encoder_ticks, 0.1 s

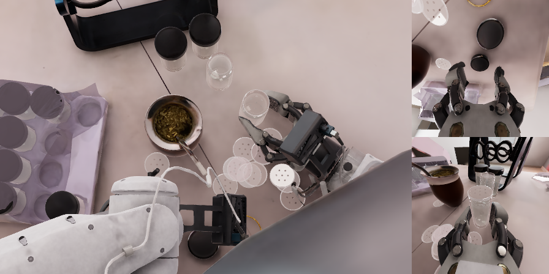R joints -108 -60 60 -91 -74 7 -32, 327 -137 47, 91 41 -7, 41 -91 1, 42. L joints 10 -66 26 -109 41 -22 -62, 237 72 40, -1 0 -100, -87 50 1, 63. Camera 197 17 978, 13 -8 -99, -49 -87 0
824,1365,2736,1018,1210,2130,1686,42,2158,1294,2344,805,2517,1794,1343,63

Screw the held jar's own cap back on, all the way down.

824,1365,2736,1018,1210,2130,1686,26,2161,1292,2345,811,2521,1794,1345,64
